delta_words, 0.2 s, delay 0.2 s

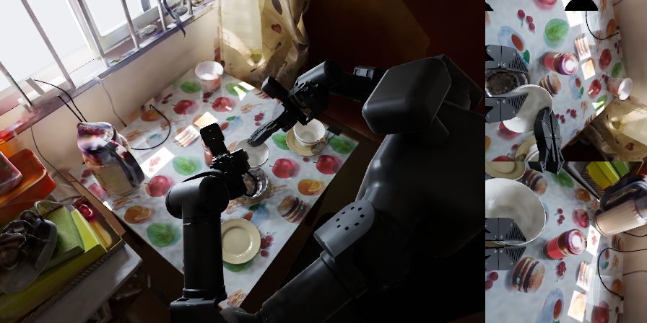R 31 850 664, -64 77 -6, 18 23 96, 7. L -33 794 553, -2 77 64, 92 -23 30, 32. Camera 996, 0 82 57, 100 0 0

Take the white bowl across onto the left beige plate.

R left 2 near 3 ccw 1 close 7 L right 3 down 2 away 2 tipaway 0 open 1
